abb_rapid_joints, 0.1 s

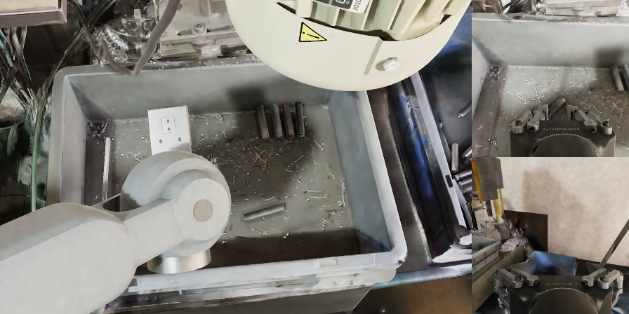R joints -131 51 121 121 65 -34 -55, 304 -452 290, 88 38 -28, 39 -92 0, 102. L joints 141 25 -87 -119 -135 13 -56, 516 261 19, 56 4 -83, 9 -100 1, 32. Camera 159 194 730, 46 -1 -89, -2 -100 0
T_ROB_R: MoveAbsJ [-131.1,50.5,120.7,120.6,65.1,-34.4,-55.0], vmax, fine, tool0;
T_ROB_R: g_MoveTo 101.8;
T_ROB_L: MoveAbsJ [141.3,24.7,-86.7,-118.7,-134.8,12.7,-56.5], vmax, fine, tool0;
T_ROB_L: g_MoveTo 32.4;

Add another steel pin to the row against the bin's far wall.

T_ROB_L: MoveAbsJ [141.6,24.9,-86.6,-118.4,-135.0,12.2,-56.6], vmax, fine, tool0;
T_ROB_L: g_MoveTo 0.0;
